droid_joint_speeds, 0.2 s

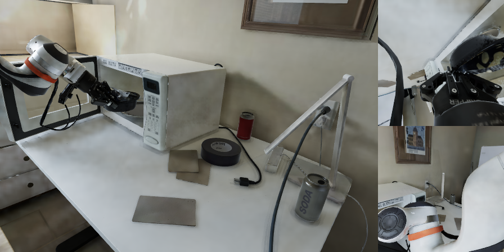R joints -83 -53 118 -115 -9 156 120, 586 338 151, 65 -36 -67, 72 59 37, 14. Camera 58 -508 479, 71 59 -39, 66 -75 7

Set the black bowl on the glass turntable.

[-0.39, -0.12, 0.15, 0.41, 0.05, -0.06, -0.15, 1.00]
